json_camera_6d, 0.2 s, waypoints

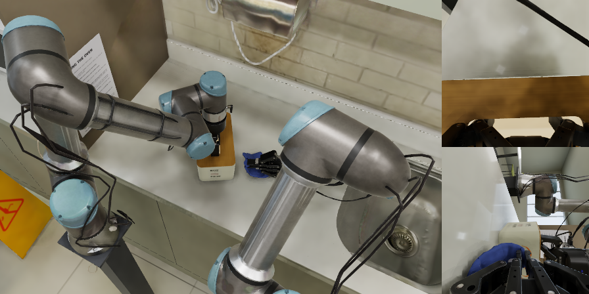R 100 54 1252, -98 -3 19, -14 -58 -80, 9. L -21 -4 1300, 0 57 82, -3 -82 57, 88. Camera 1125, 0 -57 -82
{"right": {"position": [0.100, 0.054, 1.252], "rotation": [-0.135, 0.815, -0.563, -0.138, -0.578, -0.804], "gripper": 0.009}, "left": {"position": [-0.021, -0.004, 1.300], "rotation": [-0.999, 0.027, -0.020, -0.033, -0.824, 0.565], "gripper": 0.088}}

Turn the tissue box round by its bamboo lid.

{"right": {"position": [0.057, 0.061, 1.248], "rotation": [-0.136, 0.818, -0.560, -0.141, -0.575, -0.806], "gripper": 0.000}, "left": {"position": [-0.021, -0.003, 1.300], "rotation": [-0.988, -0.130, 0.088, 0.156, -0.815, 0.559], "gripper": 0.088}}
